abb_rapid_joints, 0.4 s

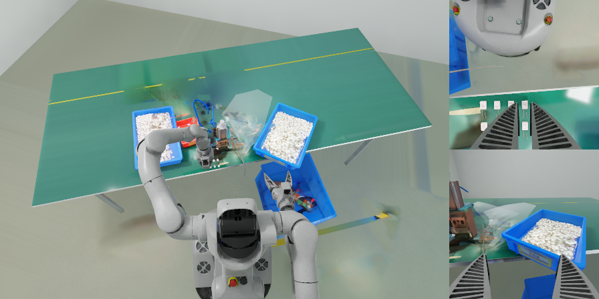R joints -129 2 8 -163 4 -16 6, 332 -256 172, 92 1 -38, 2 -100 2, 119. L joints -61 26 142 -93 2 -26 -44, 471 136 29, 0 0 -100, -10 100 0, 19. Camera -187 48 1417, 48 -2 -87, -5 -100 -1
T_ROB_R: MoveAbsJ [-128.8,2.4,8.1,-162.9,4.0,-16.3,6.3], vmax, fine, tool0;
T_ROB_R: g_MoveTo 119.2;
T_ROB_L: MoveAbsJ [-60.6,26.4,141.9,-92.5,2.2,-25.8,-43.9], vmax, fine, tool0;
T_ROB_L: g_MoveTo 19.3;

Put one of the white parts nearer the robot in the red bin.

T_ROB_R: g_MoveTo 119.1;
T_ROB_L: MoveAbsJ [-59.7,26.3,142.1,-92.4,2.9,-24.9,-43.2], vmax, fine, tool0;
T_ROB_L: g_MoveTo 20.4;
